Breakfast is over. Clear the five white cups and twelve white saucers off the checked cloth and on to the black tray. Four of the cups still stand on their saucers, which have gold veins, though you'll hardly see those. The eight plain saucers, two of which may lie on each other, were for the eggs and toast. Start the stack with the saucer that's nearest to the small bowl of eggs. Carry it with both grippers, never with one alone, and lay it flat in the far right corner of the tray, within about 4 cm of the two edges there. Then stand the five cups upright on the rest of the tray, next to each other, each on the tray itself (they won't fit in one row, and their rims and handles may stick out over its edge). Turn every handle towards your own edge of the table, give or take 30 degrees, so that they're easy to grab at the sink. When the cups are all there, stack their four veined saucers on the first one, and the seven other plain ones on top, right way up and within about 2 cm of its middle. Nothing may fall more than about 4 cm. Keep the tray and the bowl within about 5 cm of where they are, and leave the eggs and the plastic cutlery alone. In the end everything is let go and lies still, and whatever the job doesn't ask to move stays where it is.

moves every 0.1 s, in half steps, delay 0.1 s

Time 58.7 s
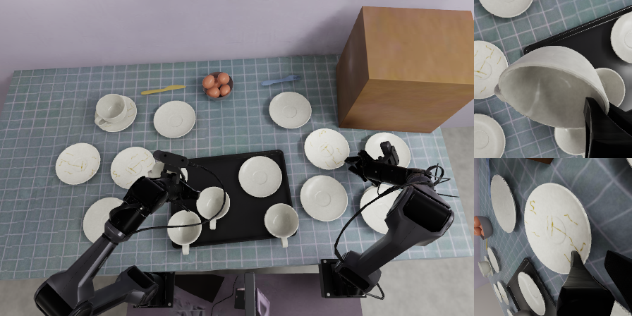C568 R588743342450571550551570450031 L458707314514592537596496474004

L517508494481460473497
L517508494479460473497
L519506494479458471497
L519508494479458473497
L519508494477460473497
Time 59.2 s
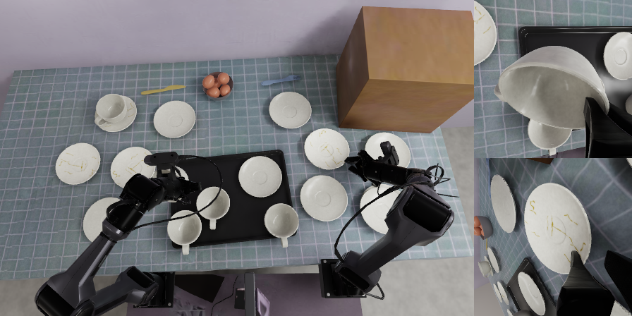C568 R588743342450571550551570450031 L459707313520592532597477504004

L521506495477460473497
L521506497477460473497
L521504497477460475497
L521504497477460475497
L521504497477460475497
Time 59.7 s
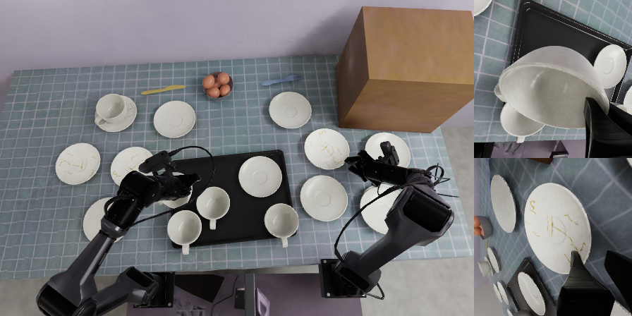C568 R588743342450571550551570450031 L462706313528592528587464534004

L521504497475458475497
L520502499475458475497
L522502499475460475497
L522500499473460474497
L524500499473460474497
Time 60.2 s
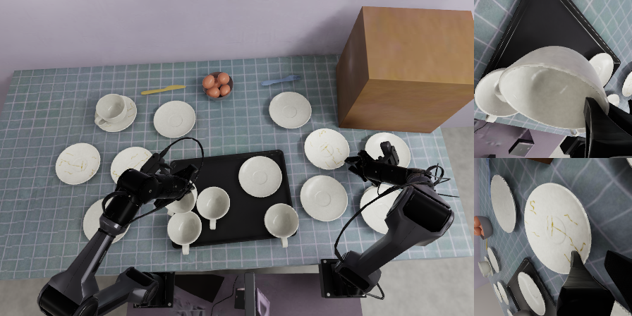C568 R588743342450571550551570450031 L464705312534591525567458562004

L524500499473460474497
L524500499471460474497
L524498501471460474497
L526498501471460474497
L526498499469462474497
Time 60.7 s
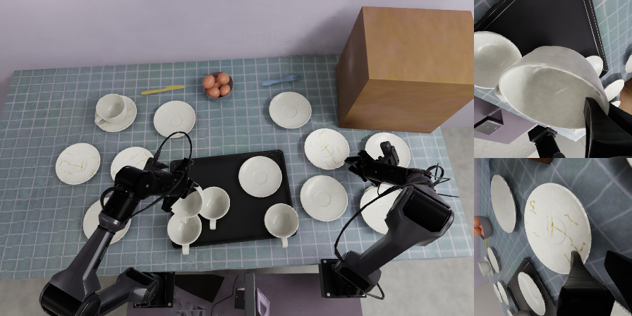C568 R588743342450571550551570450031 L467704313542588522540460582004

L528496502469462474497
L530496502467462474497
L530496500467462474497
L539496497465464475497
L545498496463464475497
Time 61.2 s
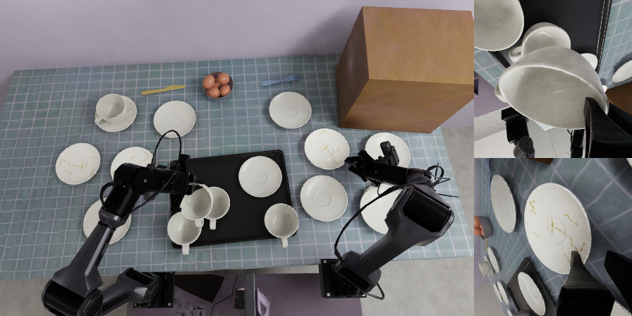C568 R588743342450571550551570450031 L471702313549585519512472595004

L564508488464478483497
L583518478465492490497
L590522473469502494497
L588532471470506498497
L586540471471508502497
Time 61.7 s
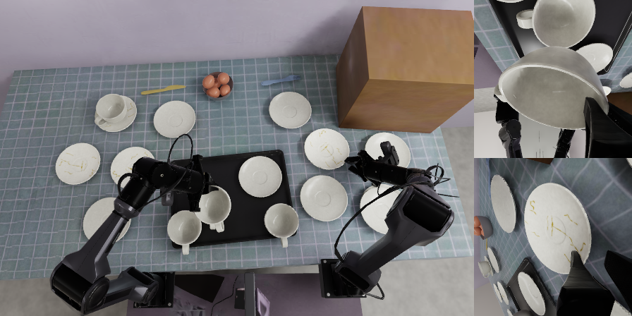C568 R588743342450571550551570450031 L483705311552585508501490600004

L582544470473510505497
L574556473477512509497
L568564474478514511497
L560568475480514514497
L547568480482512514497
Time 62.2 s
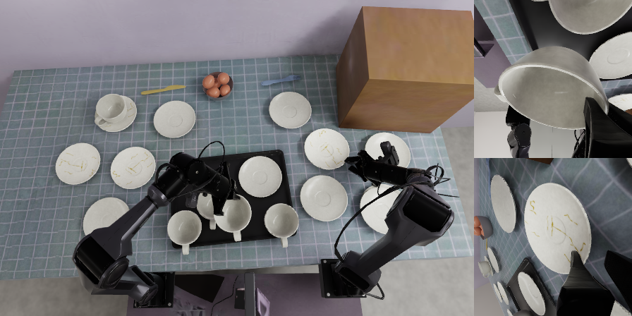C568 R588743342450571550551570450031 L497715306546588491511504599004

L535562482484510512497
L526556485487508510497
L522546487487506508497
L518538488489506507497
L516532488489506505497
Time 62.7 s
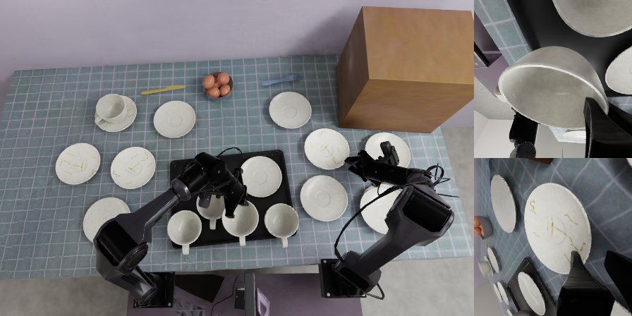C568 R588743342450571550551570450031 L502725305538591482517512598004

L512528487491504505497
L510526485491504505497
L510524485492504503497
L510524485492504503497
L512524485492504503497
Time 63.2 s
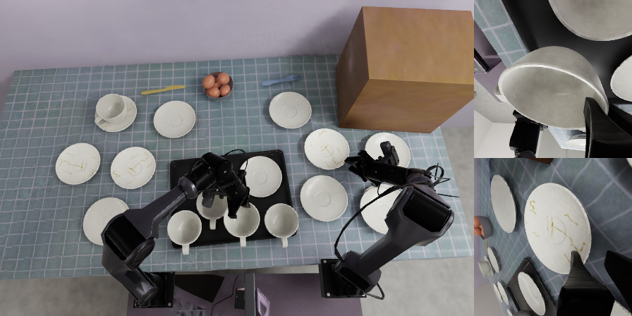C568 R588743342450571550551570450031 L503730304534592479520514597004

L510518487492502503497
L508512487492500501497
L505508489494500501497
L505508489494500501497
L506508487494500501497
L506508487494500501497
L505506489494500501497
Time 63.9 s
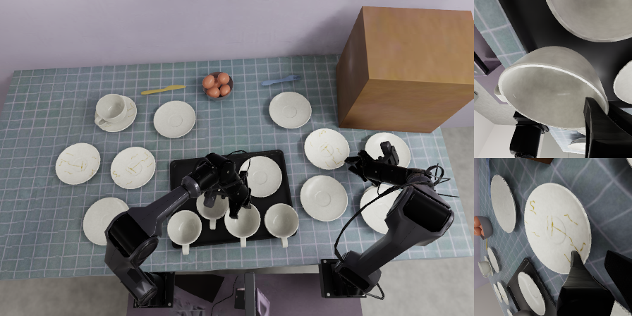C568 R588743342450571550551570450031 L504732304533592478521515596004

L503504490494498499497
L503502492
L501500494
L499502496
L496502498
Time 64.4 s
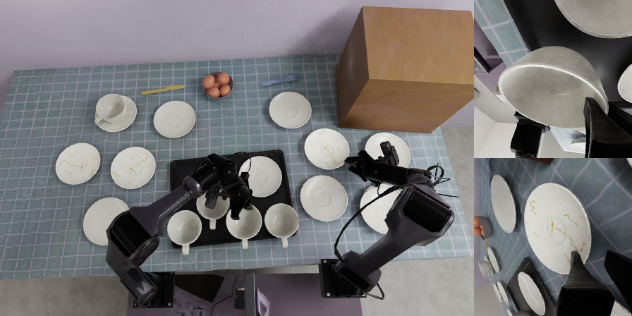C568 R588743342450571550551570450031 L505732303533591477521517596004

hold
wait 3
L500506500
L502514498
L500528498500500500497
L500540498500502500497
